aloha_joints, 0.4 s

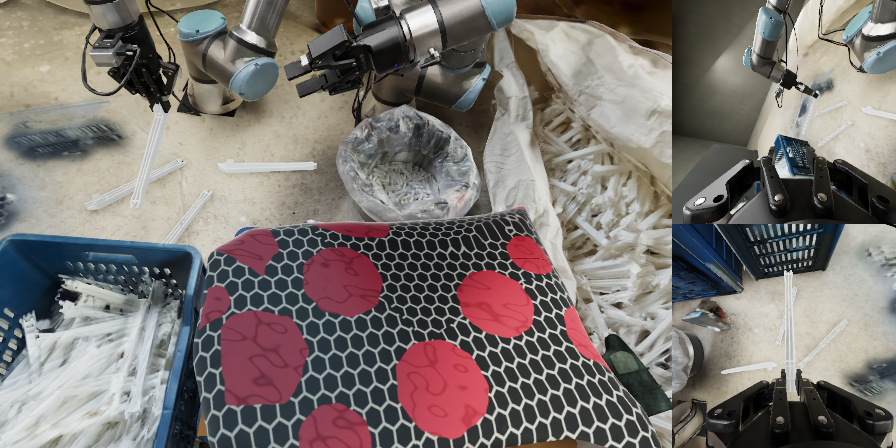R joints 54 -125 127 -90 -81 -215, 294 -237 228, 6 14 -99, -1 -99 -14, 17. L joints 74 -108 131 -169 -141 -81, 387 55 401, 29 -89 -35, -42 21 -88, 53. Camera 924 147 842, -55 -1 -84, -11 99 6
[1.296, -1.885, 2.294, -2.952, -2.464, -1.418, 0.60, 0.940, -2.190, 2.223, -1.567, -1.417, -3.760, 0.20]

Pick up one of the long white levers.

[1.296, -1.885, 2.294, -2.952, -2.464, -1.418, 0.60, 1.386, -1.967, 1.776, -1.224, -1.329, -3.550, 0.00]
